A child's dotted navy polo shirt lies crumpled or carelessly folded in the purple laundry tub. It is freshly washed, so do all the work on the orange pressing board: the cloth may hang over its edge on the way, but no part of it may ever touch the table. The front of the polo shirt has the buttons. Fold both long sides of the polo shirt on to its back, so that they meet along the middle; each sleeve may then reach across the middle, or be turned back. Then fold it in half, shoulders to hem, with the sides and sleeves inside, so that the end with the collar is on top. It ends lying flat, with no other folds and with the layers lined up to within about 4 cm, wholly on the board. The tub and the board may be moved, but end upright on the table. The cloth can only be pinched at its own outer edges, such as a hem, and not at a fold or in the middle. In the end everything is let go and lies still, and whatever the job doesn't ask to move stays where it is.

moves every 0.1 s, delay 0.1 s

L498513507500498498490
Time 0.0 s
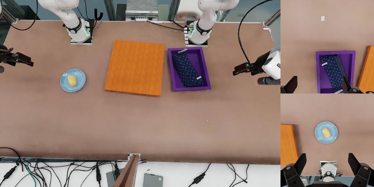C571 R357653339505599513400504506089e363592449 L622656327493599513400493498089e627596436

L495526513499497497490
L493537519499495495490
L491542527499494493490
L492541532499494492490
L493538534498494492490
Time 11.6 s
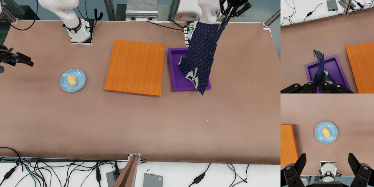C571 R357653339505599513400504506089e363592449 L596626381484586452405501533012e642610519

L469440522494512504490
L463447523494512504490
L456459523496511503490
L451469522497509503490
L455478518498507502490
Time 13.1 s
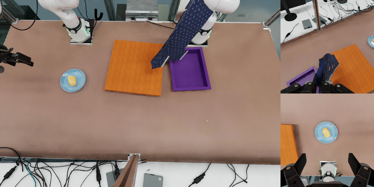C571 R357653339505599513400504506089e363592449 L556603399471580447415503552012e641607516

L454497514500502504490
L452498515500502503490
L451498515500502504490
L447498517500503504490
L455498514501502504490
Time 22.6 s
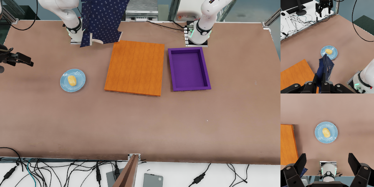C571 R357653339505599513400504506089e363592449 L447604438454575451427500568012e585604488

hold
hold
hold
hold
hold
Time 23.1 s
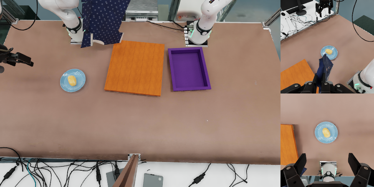C571 R357653339505599513400504506089e363592449 L447604438454575451427500568012e585604488

hold
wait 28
L502500497
L504500494
L508500488500501500490
L511499484
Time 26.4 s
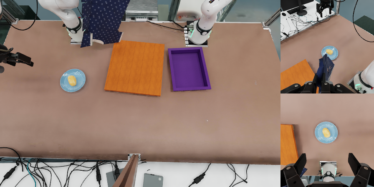C571 R357653339505599513400504506089e363592449 L448604436455574450426501568012e586604488

L515500479501504500490
L519500476502505500490
L524501471503507499490
L528503468505508499490
L521506479506508499490
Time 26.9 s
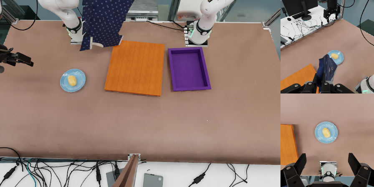C571 R357653339505599513400504506089e363592449 L455601424455571447426503567012e592600486

L520508479506508499490
L520509478505508499490
L518508479504508499490
L519508476504508499490
L519509473504509499490
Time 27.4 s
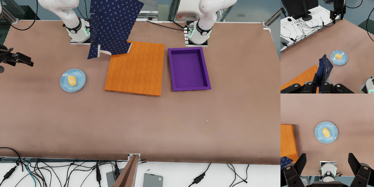C571 R357653339505599513400504506089e363592449 L464600412453572450429502570012e601595481

L520509469504509499490
L512511480504507499490
L511512482505507499490
L511512481505508499490
L515511475504508500490
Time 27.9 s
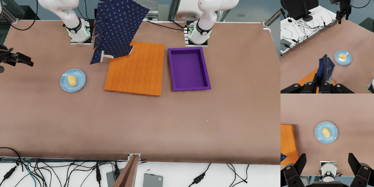C571 R357653339505599513400504506089e363592449 L473599400451573452432503573012e607593478

L510510482504507500490
L511511480503506500490
L513511480503507499490
L516511475503507500490
L511511483503506500490
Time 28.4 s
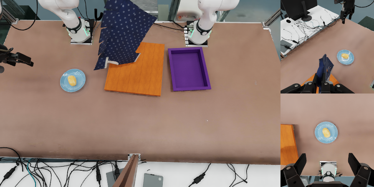C571 R357653339505599513400504506089e363592449 L482599386449573455435502576012e610592476

L512512481503506500490
L512513480503507500490
L516513475503507500490
L510512482503506500490
L510513481503506500490
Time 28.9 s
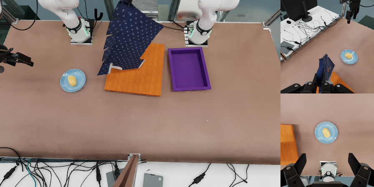C571 R357653339505599513400504506089e363592449 L490599375448573456437502578012e612591475

L509513480503507500490
L512514475503508500490
L506514481503507500490
L505514479504507501490
L504515477504508501490
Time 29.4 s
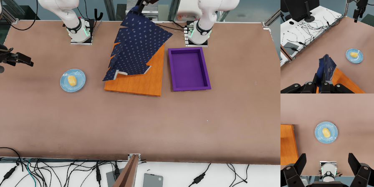C571 R357653339505599513400504506089e363592449 L498599364448573456439504579012e613591472

L508515472504509501490
L503514479504508501490
L503514477505508501490
L503513476505508502490
L502511477504508502490
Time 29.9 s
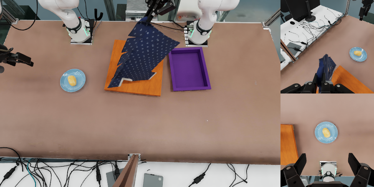C571 R357653339505599513400504506089e363592449 L506602353447574458442504581012e614591468

L505510472504509502490
L505509471504509502490
L501508477505508502490
L499508480505508502490
L497508484505508502490
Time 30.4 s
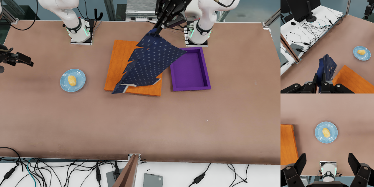C571 R357653339505599513400504506089e363592449 L514603342446574460444504583012e615591463

L496508487505508502490
L493507492505507501490
L492507494505507501490
L491506495504507502490
L492506495504507502490
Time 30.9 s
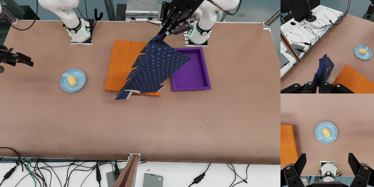C571 R357653339505599513400504506089e363592449 L517603337445574461446504584012e616591458

L493507495504506502490
L491507497505506502490
L490507497505506502490
L490507497505507502490
L490507497504507502490
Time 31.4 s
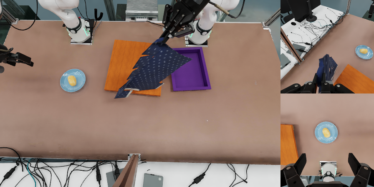C571 R357653339505599513400504506089e363592449 L519603334445574461447504584012e616591457

L489507499504506502490
L488507501505506502490
L486506503505506502490
L486506503505506502490
L486506503504506502490
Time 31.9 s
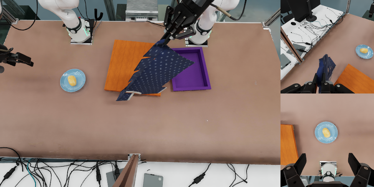C571 R357653339505599513400504506089e363592449 L520604333445574462447504585012e616591455

L486506503504506502490
L487505502504505502490
L490504501503503501490
L494501500
L498499500
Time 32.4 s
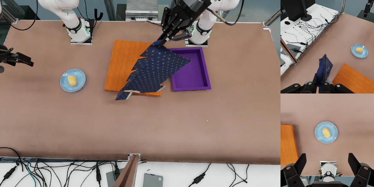C571 R357653339505599513400504506089e363592449 L516605333442575468451500587012e616592452

L501499501
L502499502
L502500502
L502501502
L502501502
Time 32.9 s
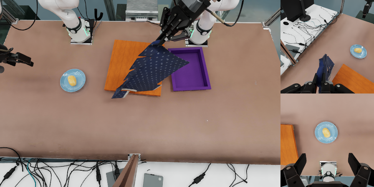C571 R357653339505599513400504506089e363592449 L515605333441574468452499588012e615592451

L503501502
L503501502
L503501502
L503501502
L503501502
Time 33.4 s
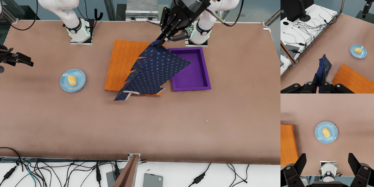C571 R357653339505599513400504506089e363592449 L515605333441574468452499588012e615592451

L503501501
L503502501
L502502500
L502503500
L501502500
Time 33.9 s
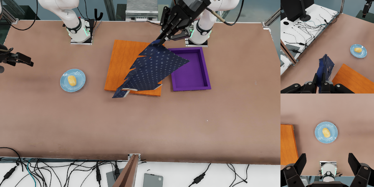C571 R357653339505599513400504506089e363592449 L516605334442575468452500588012e615592452

hold
hold
L493508508
L485516518500500499490
L477523527
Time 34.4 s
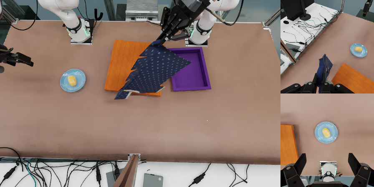C571 R357653339505599513400504506089e363592449 L516607335443575468452500587012e615592453

L477520526501500499490
L474522526502500498490
L474524524503500496490
L471528523503500495490
L474522517502500496490
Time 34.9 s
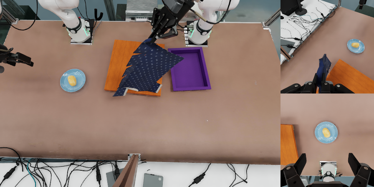C571 R357653339505599513400504506089e363592449 L508617345446579471452500588012e614591457

L472524515502500495490
L469526512503501494490
L464530512505501493490
L466526509505502495490
L464527509506503495490
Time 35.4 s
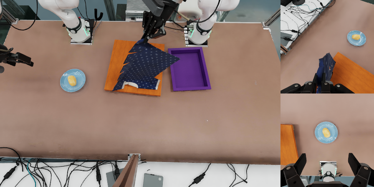C571 R357653339505599513400504506089e363592449 L501627353455585472451503587012e612592456

L463527509507503494490
L460528511508503493490
L462521509507503495490
L462523511507503495490
L464525513506504494490
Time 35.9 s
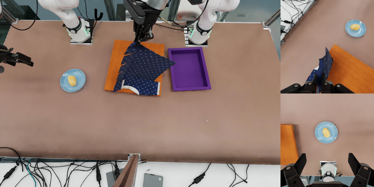C571 R357653339505599513400504506089e363592449 L493638358464591477453504588012e609594448

L464530517505504493490
L468523514504504495490
L469525517504505494490
L472526519503505493490
L472530523503506491490
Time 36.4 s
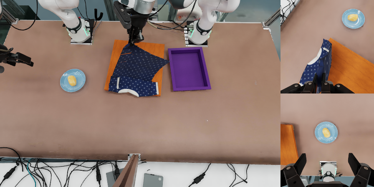C571 R357653339505599513400504506089e363592449 L486649365474595481457507590012e605597442

L473525520502505493490
L472527521502505493490
L472529522502505492490
L472533525502506491490
L473527520503505493490
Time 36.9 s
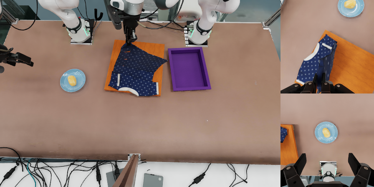C571 R357653339505599513400504506089e363592449 L481661376486597481465513593012e599600439

L473529521502505493490
L475531521501505493490
L475535524499505492490
L477530521500504493490
L478532523497503494490
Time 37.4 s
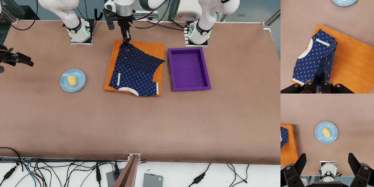C571 R357653339505599513400504506089e363592449 L477670384494598481471517594012e594603438

L480534523495503494490
L482538526493504494490
L484534523494503495490
L485536525494504495490
L484537525493504495490
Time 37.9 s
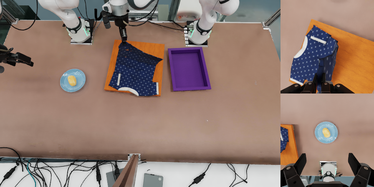C571 R357653339505599513400504506089e363592449 L474681392501596473476526594012e589605439

L483541527491504494490
L483536523493504496490
L483537527493504496490
L484538528492505497490
L485540530490505497490
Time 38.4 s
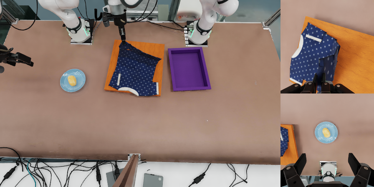C571 R357653339505599513400504506089e363592449 L472692401506593463483538591012e585607441

L485535526492504498490
L486535530492505498490
L487536531491505499490
L487539534489506499490
L488534530491505500490
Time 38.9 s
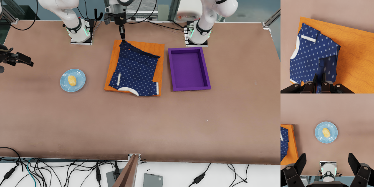C571 R357653339505599513400504506089e363592449 L471702411507587451488550586012e580608444

L488535532491505500490
L488536533490506500490
L488539535489506500490
L489535531491505499490
L490538531490506499490
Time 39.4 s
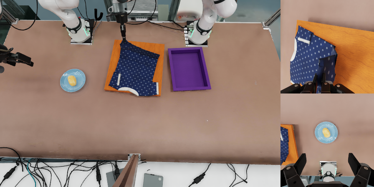C571 R357653339505599513400504506089e363592449 L471712422505579439494561579012e576611448

L490539530487507499490
L491538527487507499490
L491543528484509499490
L491547527482510499490
L491547525486508500490
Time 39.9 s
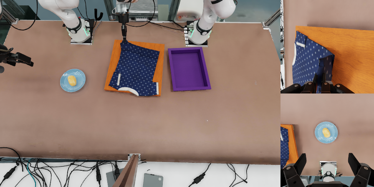C571 R357653339505599513400504506089e363592449 L470723429499567426501574567012e569616453

L492546524492505500490
L492533518497503500490
L491520510
L490510505499501500529
L489507505499501500529
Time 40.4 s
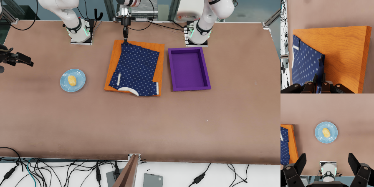C571 R357653339505599513400504506089e363592449 L470733434496562422504578562012e564621456

L489507506499501500529
L490508507499501500517
L492509508
L494509507
L496507504
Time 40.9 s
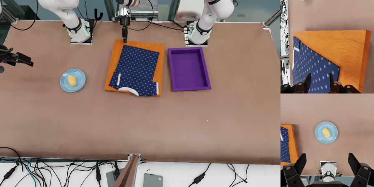C571 R357653339505599513400504506089e363592449 L468734435495561421504579561040e563622456

L498503501
hold
L500497498
L501496498
L502497499
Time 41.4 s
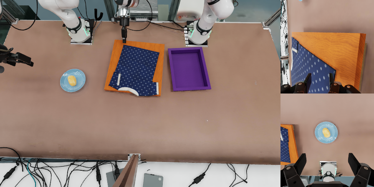C571 R357653339505599513400504506089e363592449 L467735436496561421504579561040e561624457

L503481507505496504500
L504463514510492508500
L509453513515488511500
L516447508518487513500
L526457491518486513500
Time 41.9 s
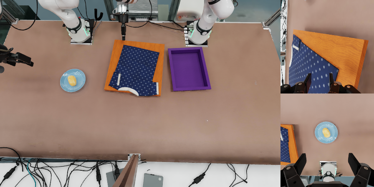C571 R357653339505599513400504506089e363592449 L466726439497568427490573568040e566619456

L537471478518486511500
L539485476514489508500
L542492474513489507500
L543494476513489508500
L540494481513489507500
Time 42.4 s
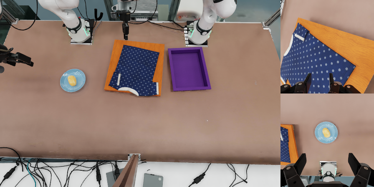C571 R357653339505599513400504506089e363592449 L474718428499579439471558576040e579608451

L541490478513489508500
L542487475513488508500
L539487477511490507500
L541487475511490506500
L542487475512489506500
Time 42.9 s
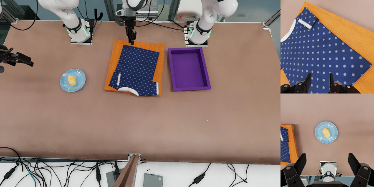C571 R357653339505599513400504506089e363592449 L485715417499587451454543578040e590601450

L538488478511490505500
L538487475511489505500
L539487473511489504500
L536488476510490503500
L536488473510489503500
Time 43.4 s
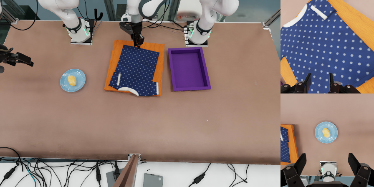C571 R357653339505599513400504506089e363592449 L496712406502593464440529574040e599597451

L537487472511488504500
L533488475510489504500
L535487472510488504500
L535487472511487504500
L533488475510488504500
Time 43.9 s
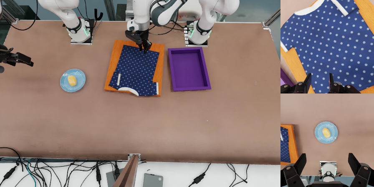C571 R357653339505599513400504506089e363592449 L506709394503597478427518566040e604595451

L535488473510488504500
L534487475510488503500
L532487477510489503500
L523488485508492502500
L518488488507494503500
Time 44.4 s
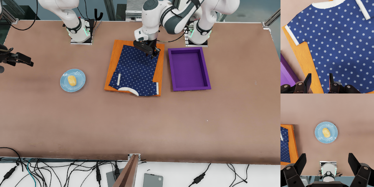C571 R357653339505599513400504506089e363592449 L517707383503599489417508555040e607594451

L515488491506495503500
L514489491506495503500
L514489491505495502500
L512490492505496502500
L510490494505497502500
